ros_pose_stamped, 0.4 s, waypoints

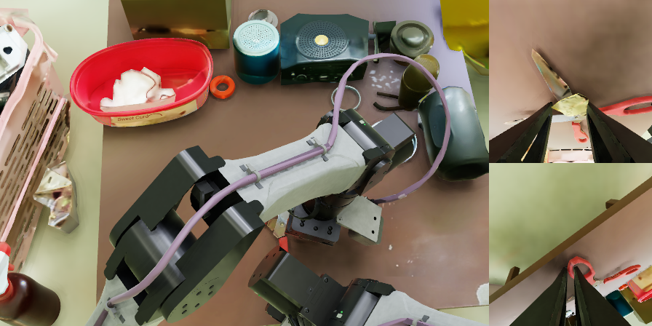R 153 -46 16, 32 20 -93, 41 85 32, 9. L 271 -61 17, 3 21 -98, -98 21 1, 45. Camera -15 -7 833, 42 4 -91, 2 -100 -4
right_pose: {position: {x: 0.1530, y: -0.0465, z: 0.0160}, orientation: {x: 0.233, y: 0.954, z: 0.136, w: 0.134}}
right_gripper: {position: 0.0085}
left_pose: {position: {x: 0.2707, y: -0.0606, z: 0.0170}, orientation: {x: -0.623, y: 0.775, z: 0.071, w: 0.078}}
left_gripper: {position: 0.0446}

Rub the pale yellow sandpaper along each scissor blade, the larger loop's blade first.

right_pose: {position: {x: 0.1530, y: -0.0464, z: 0.0161}, orientation: {x: 0.227, y: 0.955, z: 0.136, w: 0.132}}
right_gripper: {position: 0.0000}
left_pose: {position: {x: 0.2703, y: -0.0499, z: 0.0234}, orientation: {x: -0.621, y: 0.777, z: 0.063, w: 0.079}}
left_gripper: {position: 0.0338}
